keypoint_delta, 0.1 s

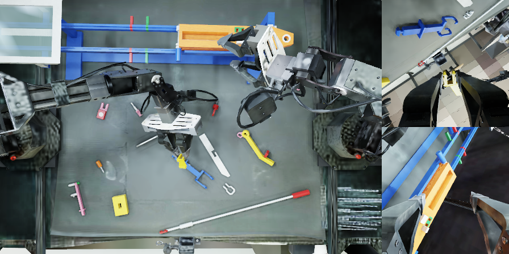R 77 559 156, -73 61 31, -45 -77 45, 60. L -23 722 -58, 30 57 -76, 86 -51 -5, 17. Camera 839, 0 100 2, 100 0 0

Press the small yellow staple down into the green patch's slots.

R500500500502504498498497502 L495498500495496498523476491
